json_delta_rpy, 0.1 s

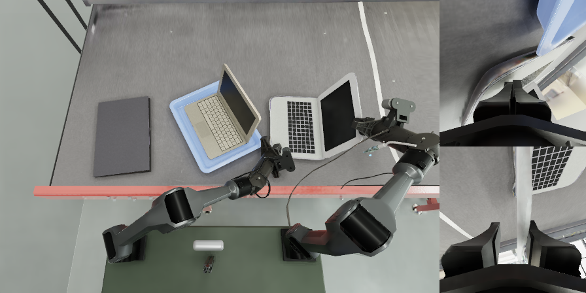R 351 -489 196, 67 12 -74, 10 96 25, 30. L 328 -253 38, 70 -51 -50, 70 36 62, 0. Camera 28 -36 897, 34 0 -94, -1 -100 -1

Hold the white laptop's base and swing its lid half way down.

{"right": {"position": {"x": 0.6, "y": 5.5, "z": 1.4}, "rotation": {"roll": -1.7, "pitch": 0.5, "yaw": 0.1}, "grip": 0.06}}
